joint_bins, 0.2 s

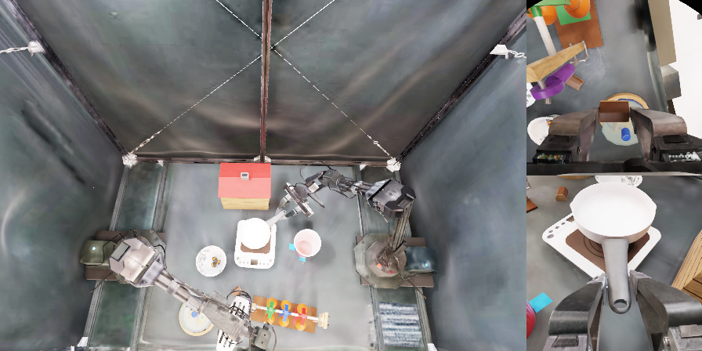R joints -48 19 29 76 68 -136, 150 -73 101, -54 72 -43, 80 60 3, 19. L joints -29 25 -18 -1 92 -11, -220 95 151, 6 14 -99, -94 33 -1, 35. Camera -226 7 1233, 43 -1 -90, 2 -100 2

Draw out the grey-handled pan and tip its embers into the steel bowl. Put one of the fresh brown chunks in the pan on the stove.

128 132 129 129 127 122 22 128 128 128 128 128 128 76
